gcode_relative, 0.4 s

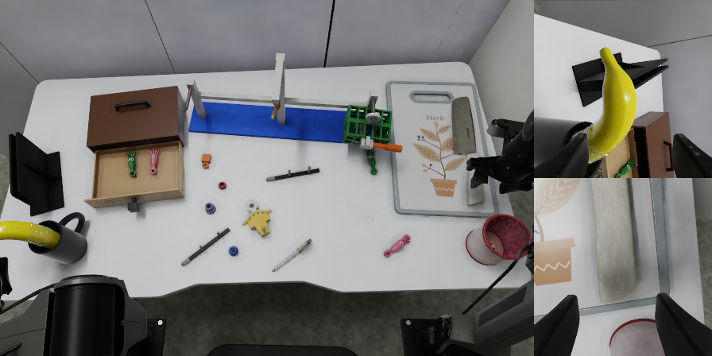R 312 -443 81, 0 0 -100, -23 -97 0, 51. L 148 508 204, 80 32 -51, 55 -4 83, 58. Camera 3 -5 844, 40 4 -92, 0 -100 -4

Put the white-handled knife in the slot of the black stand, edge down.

T1 G91 G1 X-2.2 Y0.3 Z-37.4 A0.0 B1.5 C-0.3 S52.5
T2 G91 G1 X0.0 Y0.0 Z0.0 A0.0 B0.0 C0.0 S58.3
